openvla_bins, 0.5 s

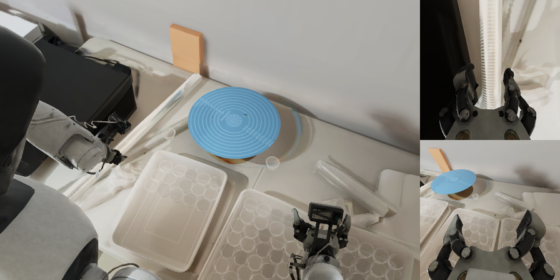R 270 179 973, 18 -62 76, 98 15 -11, 120. L -312 39 1302, 16 3 99, 78 61 -15, 59. Camera 1108, 0 -59 -81

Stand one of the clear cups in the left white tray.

128 128 128 128 128 128 255 163 90 87 125 142 120 128
